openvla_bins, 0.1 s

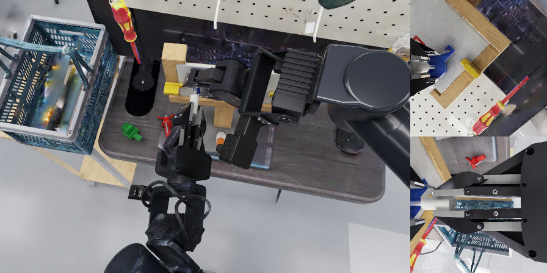R -13 -95 621, -65 -11 75, -70 -30 -65, 38. L -25 -43 610, 11 -94 33, -70 -31 -64, 15. Camera 857, 0 -33 -94

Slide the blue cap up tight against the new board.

129 126 129 128 128 128 63 128 128 128 128 128 128 0
